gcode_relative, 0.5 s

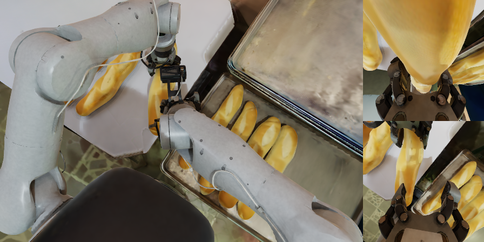R 404 129 177, 44 36 -82, 63 -78 0, 95. L 486 246 103, -13 -7 -99, 47 -88 0, 72. Camera 208 -10 890, 20 13 -97, 56 -83 0

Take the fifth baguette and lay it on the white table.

T1 G91 G1 X-3.2 Y-123.4 Z-7.0 A-3.5 B4.6 C-2.7 S95.5
T2 G91 G1 X-52.8 Y57.7 Z-12.0 A0.4 B0.5 C-22.8 S67.9
